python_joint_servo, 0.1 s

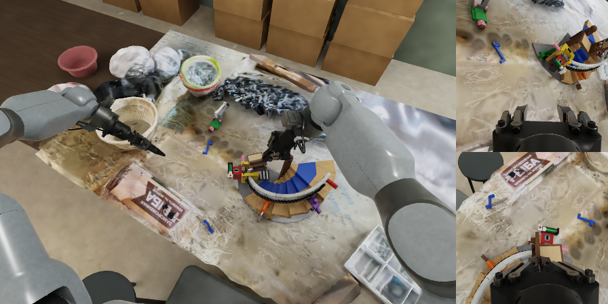R joints 52 80 -103 56 64 11 -72, 566 48 214, -15 38 -91, 80 59 12, 6. L joints 110 37 -28 -70 -111 23 70, 470 377 167, 18 -75 -64, -36 -65 66, 51. Camera 135 -39 949, 47 23 -85, 44 -90 0
right.servo_j([0.915, 1.398, -1.799, 0.985, 1.108, 0.185, -1.261])
right.gripper.move(0.006)
left.servo_j([1.917, 0.649, -0.491, -1.221, -1.939, 0.410, 1.215])
left.gripper.move(0.051)

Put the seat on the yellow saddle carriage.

right.servo_j([0.822, 1.442, -1.762, 0.808, 1.181, 0.080, -1.369])
right.gripper.move(0.000)
left.gripper.move(0.052)
